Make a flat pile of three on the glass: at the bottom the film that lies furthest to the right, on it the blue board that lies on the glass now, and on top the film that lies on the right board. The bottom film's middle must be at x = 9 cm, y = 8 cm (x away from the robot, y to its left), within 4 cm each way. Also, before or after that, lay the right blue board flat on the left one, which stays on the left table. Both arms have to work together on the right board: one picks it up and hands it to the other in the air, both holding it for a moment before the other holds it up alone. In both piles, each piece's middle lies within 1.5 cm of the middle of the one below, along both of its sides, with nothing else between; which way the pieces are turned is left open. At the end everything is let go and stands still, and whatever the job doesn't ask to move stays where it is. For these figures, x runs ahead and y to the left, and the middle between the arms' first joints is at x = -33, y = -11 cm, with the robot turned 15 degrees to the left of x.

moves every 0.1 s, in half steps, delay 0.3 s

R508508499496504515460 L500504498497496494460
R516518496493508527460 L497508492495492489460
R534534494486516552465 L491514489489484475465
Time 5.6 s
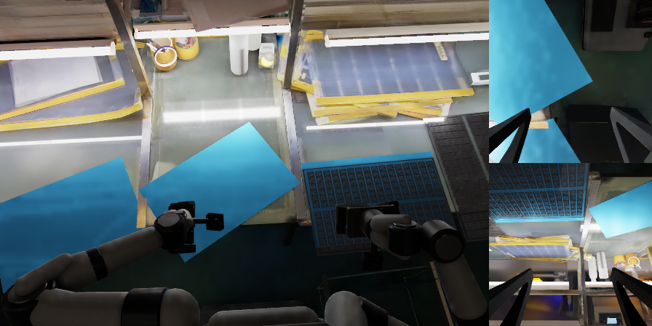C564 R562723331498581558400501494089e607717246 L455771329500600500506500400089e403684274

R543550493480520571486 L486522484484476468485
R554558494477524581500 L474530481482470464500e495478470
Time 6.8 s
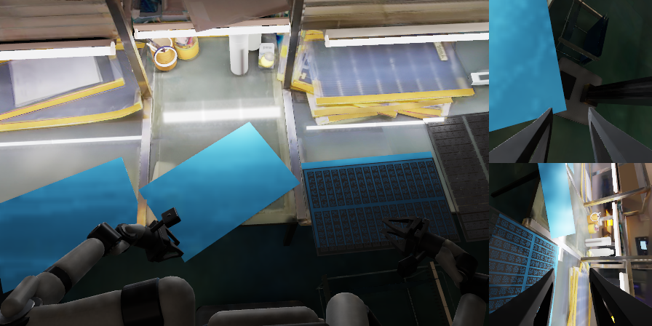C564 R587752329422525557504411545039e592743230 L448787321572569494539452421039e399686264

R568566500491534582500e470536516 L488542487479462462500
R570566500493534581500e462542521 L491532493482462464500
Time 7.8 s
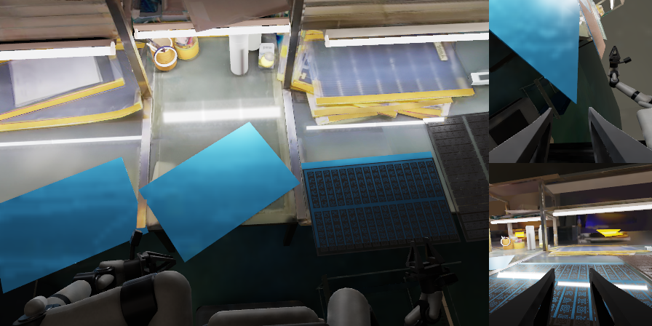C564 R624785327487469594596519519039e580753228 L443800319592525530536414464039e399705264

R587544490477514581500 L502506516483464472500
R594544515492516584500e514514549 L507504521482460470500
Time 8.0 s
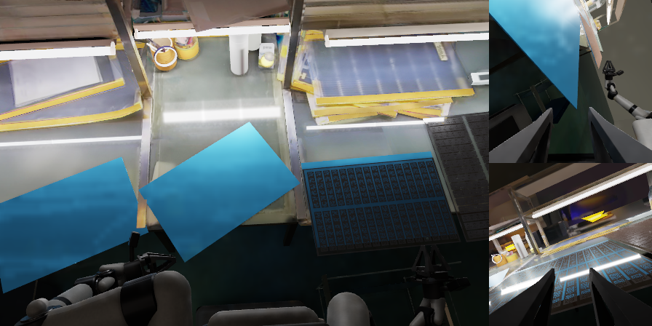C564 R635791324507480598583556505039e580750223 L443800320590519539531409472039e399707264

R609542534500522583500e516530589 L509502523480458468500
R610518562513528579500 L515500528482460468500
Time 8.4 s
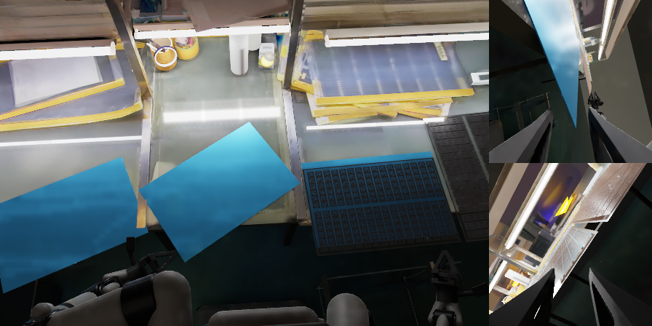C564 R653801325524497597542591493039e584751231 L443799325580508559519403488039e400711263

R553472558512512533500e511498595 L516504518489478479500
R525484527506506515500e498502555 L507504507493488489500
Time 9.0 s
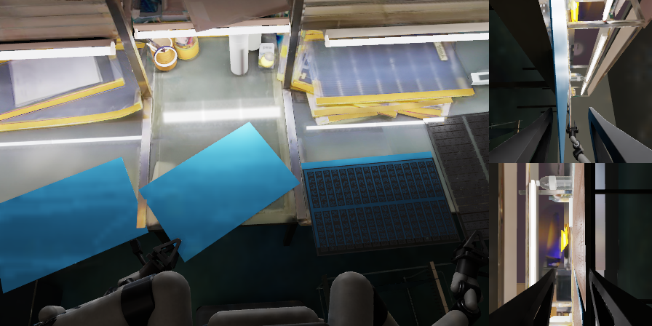C564 R671798338541499591501600501039e589751255 L447799332566499575501400498039e401715262

R498506496 L500504496
R498504498 L500504496
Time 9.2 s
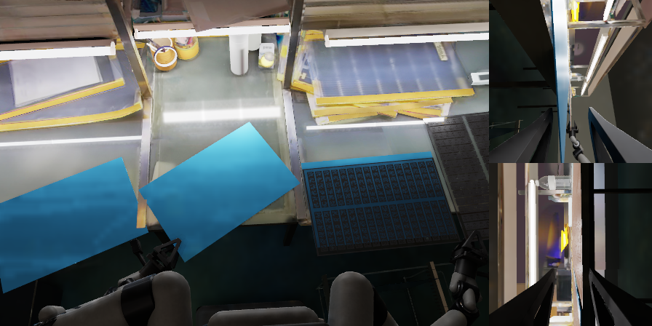C564 R671799338541500591500600500039e589752255 L447799332566499575501400498039e401715262

R496504498 L500502496
R498504498
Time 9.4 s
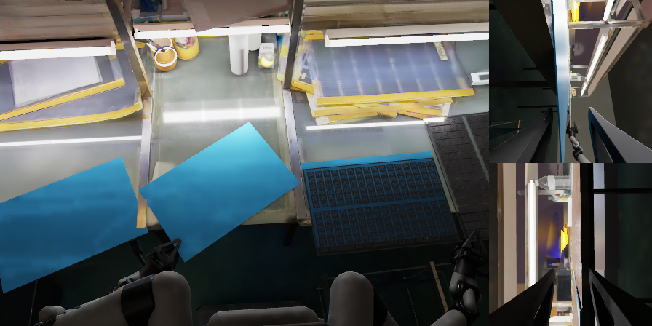C564 R671799338541500591500600500039e589752255 L447799332566500576501400499039e401715262

hold
hold
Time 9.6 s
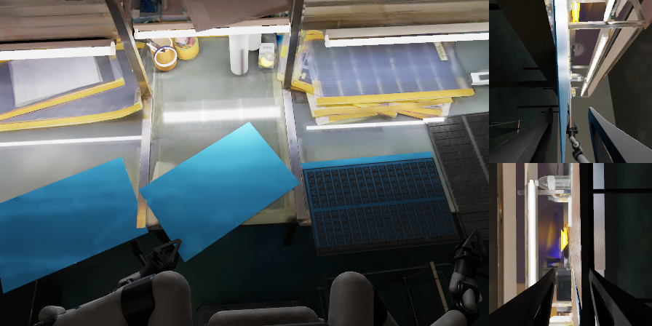C564 R670799338541500591500600500039e589752255 L447799332565500576500400499039e401715262

hold
R500504502500500498460 L500508500500500500461
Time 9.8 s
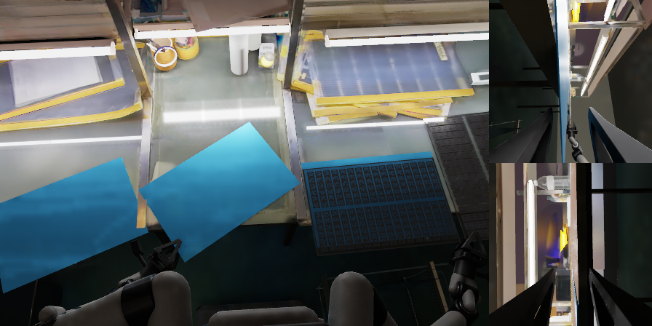C564 R670799338541500591500600500039e588752255 L447799331565500576500400499039e401715262

R500508502500500498460 L500516500500500500461
R502506500500500500476 L498514500500500500476
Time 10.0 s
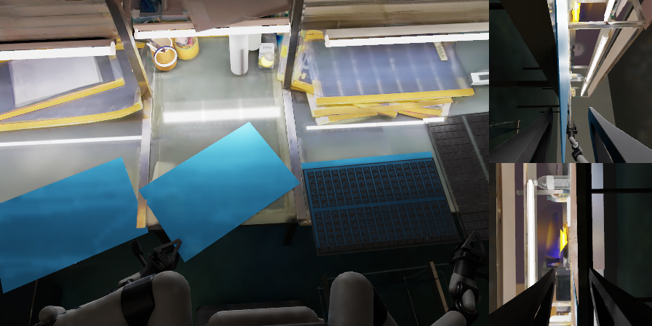C564 R670799338541500591500600500039e588752255 L447799332565500576500400499039e401715262

R506496501e498502514 L500506500
R492482497502496500500e483512496 L498486500504500500500
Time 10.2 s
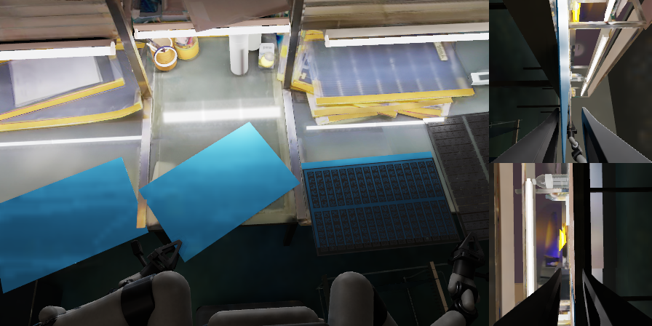C564 R669802338540502592499600499003e589752255 L447801331565500576500400500004e401716262

R479462496504494500500 L498470496508498499500
R443438495506480499500 L502434498514496498500
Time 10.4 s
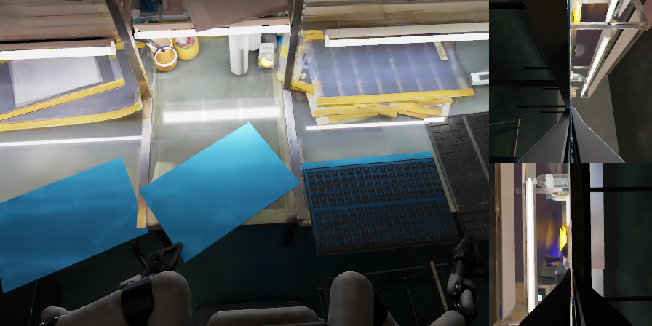C564 R669800338539501592500600499002e588752256 L448801331565500576500400500002e401717262

R418424489508468499498 L502404504518492496498
R399430482506458499498e466516450 L504384514518490498498
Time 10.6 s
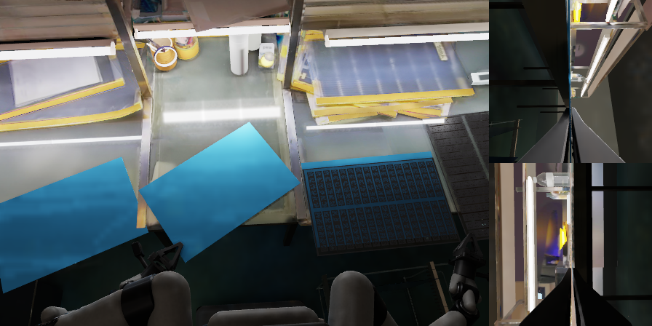C564 R668797338538500593500600500002e586753254 L448800330565500576500400500002e401715261

R385444481502452502498e472512465 L503372528518488500497
R374462489500450502498 L497372529516486502497
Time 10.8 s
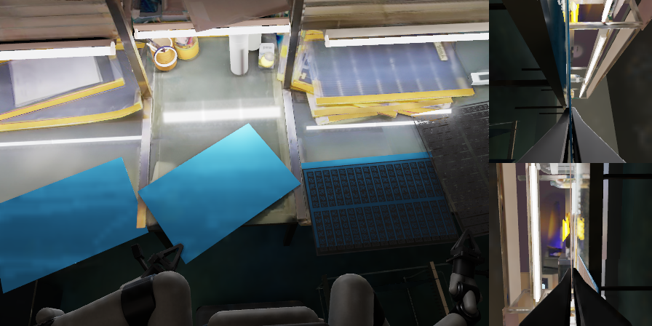C564 R659789338526497597501600503002e583755248 L450794327563498578498400499003e400710260

R369468495500448502498 L496380519513486505497
R373476497500452502498 L491406509511490505497
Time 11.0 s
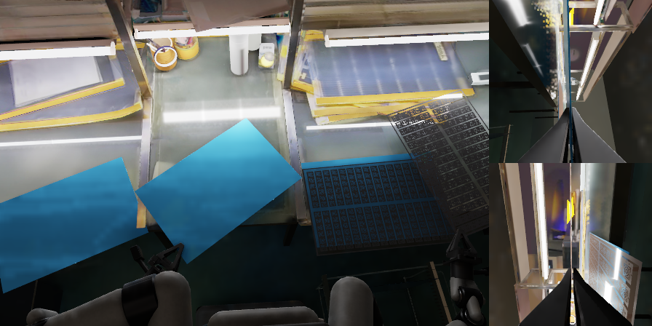C564 R648783336509497600500600503002e581756243 L451783328559495580497400495003e398702259

R372478505498452500498e489504493 L489428507510496503497
R367480516498456500498e482512502 L489456509510498503497
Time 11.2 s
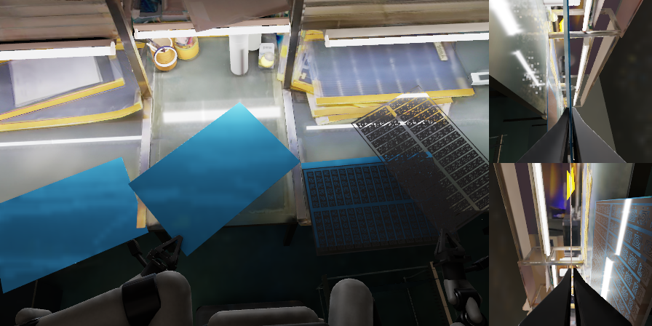C564 R633781336490498599498600502002e579756240 L451772330555493583499400493003e398694258

R370484521498462500498 L499468510510500501497
R368486526498466502498 L501478510510500499497
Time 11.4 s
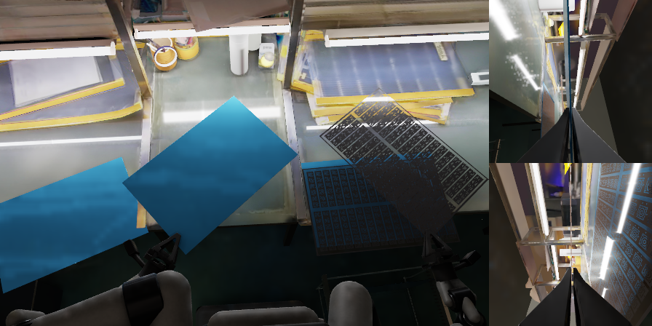C564 R619779335472499596497600500002e578756238 L449767329553495585500400494003e398688257

R370490523496470502498 L501478512510500499497
R370492521496474502498 L499478512510500501497
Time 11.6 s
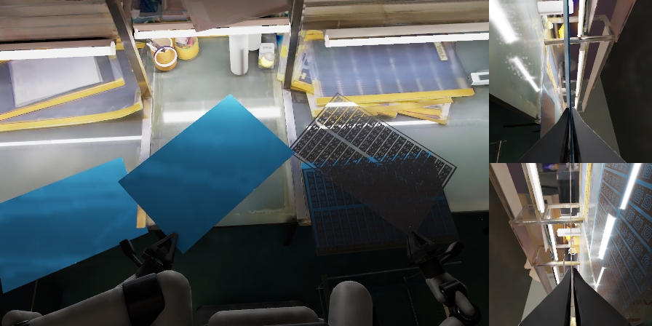C564 R603778339456501590499600498002e576757238 L449766329553495585501400493003e399686257

R372492521496478502498 L501478512510502501497
R374494521496482502498 L503482508508502499497
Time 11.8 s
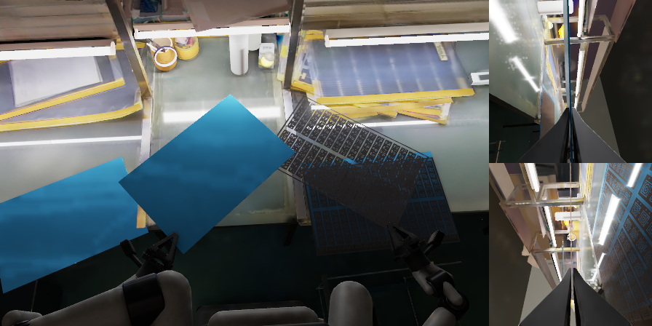C564 R589778341446503584499600495002e574759238 L449766329553494585501400493003e399686257

R375496519496484502498 L501490506
R373496513496488502498e480506482 L500494504
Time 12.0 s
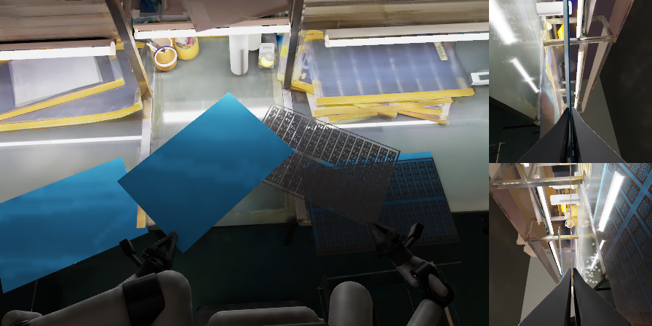C564 R578778342440505580499600493002e572760237 L449765329552493585501400491003e399686257

R374498509496492502498e479504476 L500496504
R373504495
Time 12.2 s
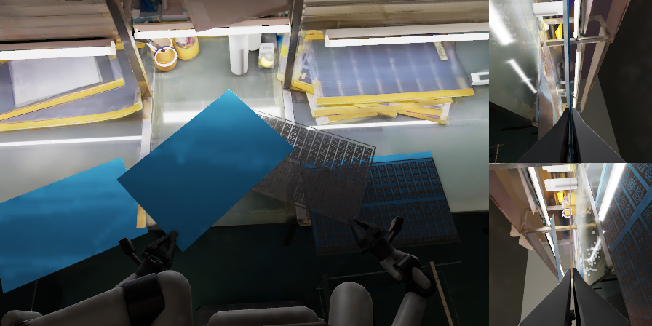C564 R564778344435506576499600491002e570761236 L449764330553492585500401490003e399686257

R376508486496500502498
R378512472498506504498
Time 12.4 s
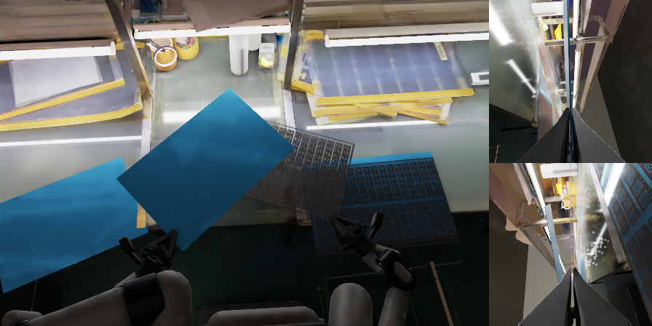C564 R547778345432507573499599490002e566762234 L449763330553491585500401489003e399686257

R385520465500512502498e440488435
R394536454504518504498e443474422
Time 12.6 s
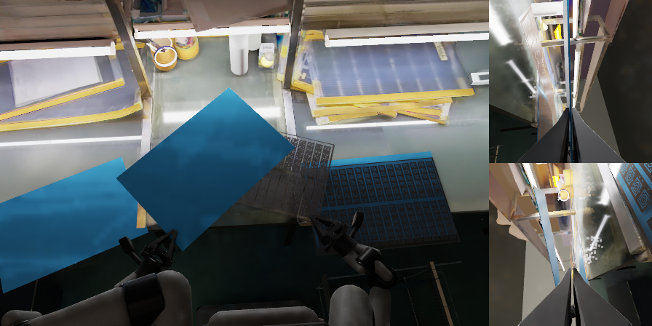C564 R533780343431508572499599488002e559762230 L449763330553491585500401489003e399686257

R401548443506520501498
R423568443510522499498
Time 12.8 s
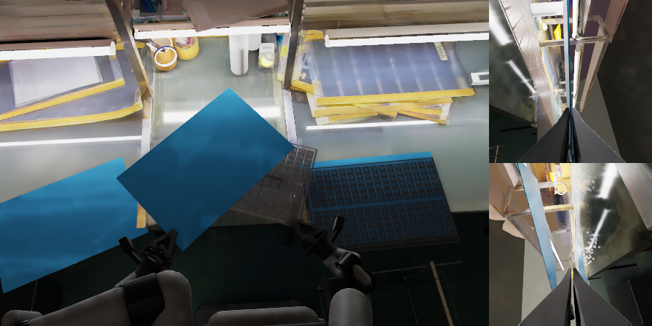C564 R524782341434508575499599488002e555762225 L449763330553491585500401489003e399686257

R432580435515516490498
R458578451509512493498e529490505
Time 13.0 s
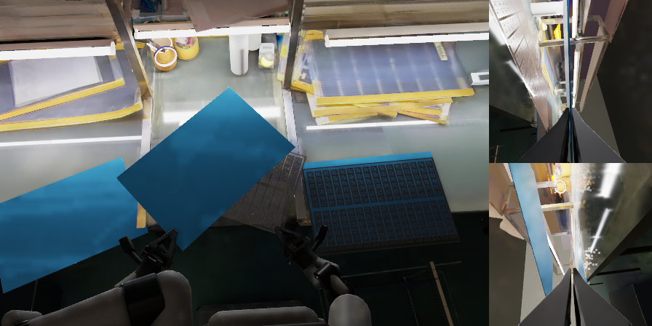C564 R514787337441506580495599489002e557758219 L449763330553491584500401489003e399686257

R481554472508510497498e509500509
R497522494507506495498
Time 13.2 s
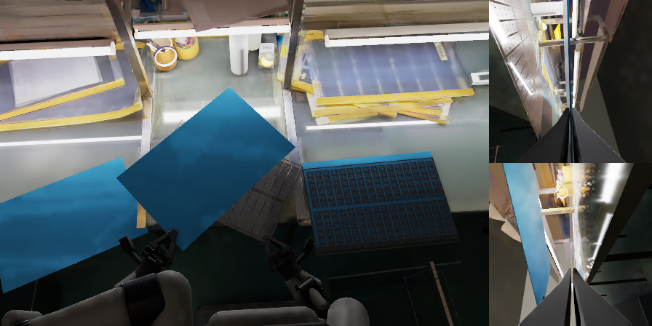C564 R506794330445503584499600496002e563755217 L449763330553491584500401489003e399686257

R502508502
hold
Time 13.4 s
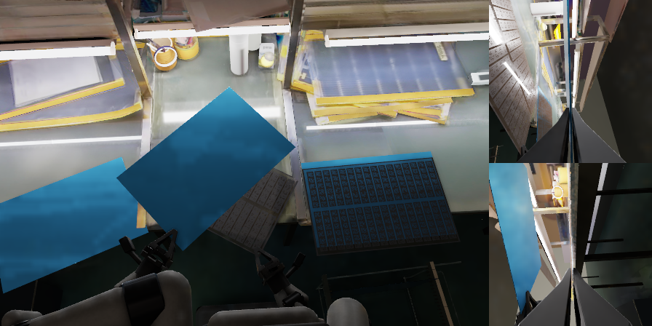C564 R503800326449501586499600498002e564754217 L449763330553491584500401489003e399686257

hold
hold
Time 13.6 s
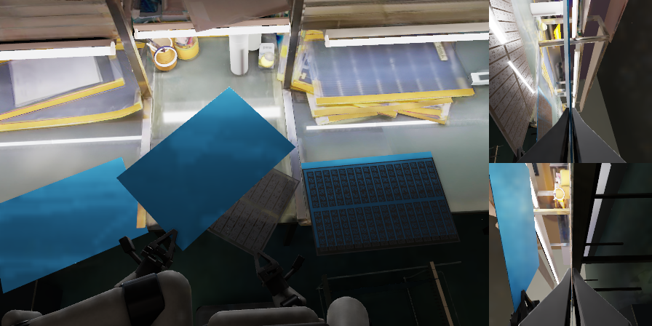C564 R503801326449501586500600499002e564754217 L449763330553491584500401489003e399686257

R502500502
hold
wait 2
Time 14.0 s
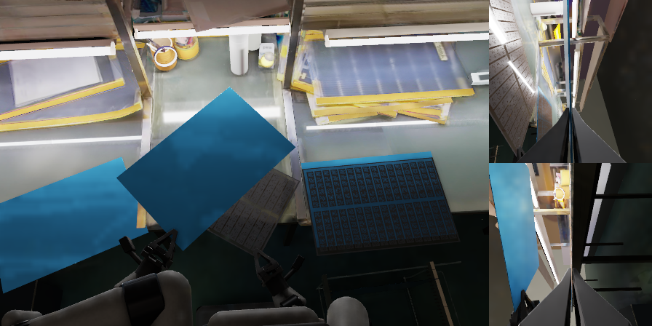C564 R503801326449501586500600499002e564754217 L449763330553491584500401489003e399686257

hold
hold
